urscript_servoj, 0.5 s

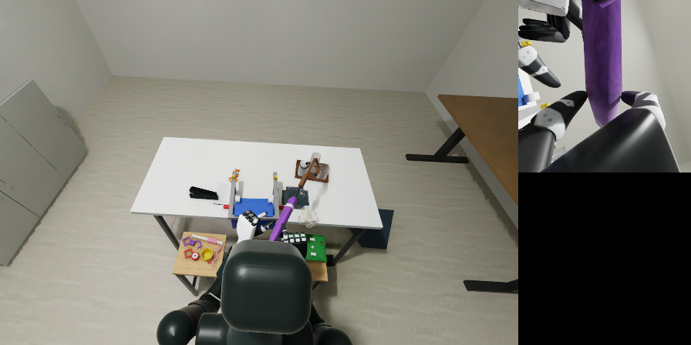R joints -11 -5 21 -30 -94 18 -29, 364 -63 315, 85 46 27, -15 -29 95, 33, tips 8 69 189, 24 122 187, 7 87 132, -14 98 127, -34 112 121. L joints -21 -3 -22 -9 70 -8 41, 405 -13 292, 46 -83 32, 18 44 88, 50, tips 9 92 189, -1 145 196, 15 94 146, 37 102 140, 57 114 132. Camera -41 1 1134, 62 4 -78, 10 -99 2
servoj([-0.1988, -0.0862, 0.3688, -0.5257, -1.6418, 0.3161, -0.5037]) # right
rq_move(168) # right
set_thumb([0.008, 0.069, 0.189]) # right
set_index([0.024, 0.122, 0.187]) # right
set_middle([0.007, 0.087, 0.132]) # right
set_ring([-0.014, 0.098, 0.127]) # right
set_little([-0.034, 0.112, 0.121]) # right
servoj([-0.3720, -0.0500, -0.3789, -0.1512, 1.2257, -0.1364, 0.7089]) # left
rq_move(127) # left
set_thumb([0.009, 0.092, 0.189]) # left
set_index([-0.001, 0.145, 0.196]) # left
set_middle([0.015, 0.094, 0.146]) # left
set_ring([0.037, 0.102, 0.140]) # left
set_little([0.057, 0.114, 0.132]) # left

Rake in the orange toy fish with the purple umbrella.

servoj([-0.1931, -0.0348, 0.3433, -0.5186, -1.6568, 0.2789, -0.5186]) # right
rq_move(230) # right
set_thumb([0.009, 0.069, 0.189]) # right
servoj([-0.4497, -0.0468, -0.4618, -0.0717, 1.2311, -0.0787, 0.8056]) # left
rq_move(132) # left
